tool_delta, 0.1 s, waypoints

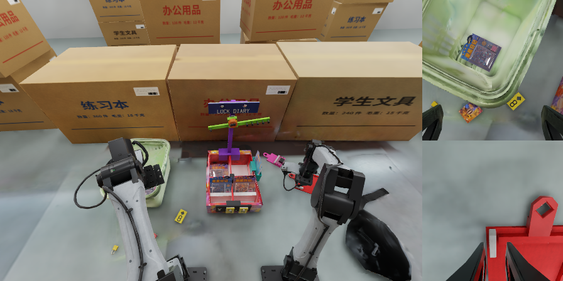R 409 777 437, 0 100 2, 41 -1 91, 22. L -248 549 315, -18 89 41, 92 0 40, 95. Camera 822, -2 73 68, 100 2 0

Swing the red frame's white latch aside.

R499499517502499501499 L501500500500499501501
